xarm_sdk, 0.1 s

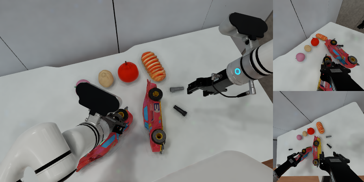R 332 -195 212, 24 29 -93, -23 -91 -34, 49. L 344 50 139, 41 -33 -85, -70 -72 -6, 37. Camera 122 48 748, 43 -12 -89, -28 -96 0
right.set_servo_cartesian([332.1, -195.0, 212.4, -159.9, -8.6, -17.2])
right.set_gripper_position(670)
left.set_servo_cartesian([344.0, 50.2, 138.6, -176.1, -31.8, -46.3])
left.set_gripper_position(505)

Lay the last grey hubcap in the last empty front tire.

right.set_servo_cartesian([332.2, -195.1, 212.3, -159.9, -8.6, -17.1])
right.set_gripper_position(684)
left.set_servo_cartesian([349.9, 44.1, 138.7, -176.3, -32.0, -46.4])
left.set_gripper_position(6)
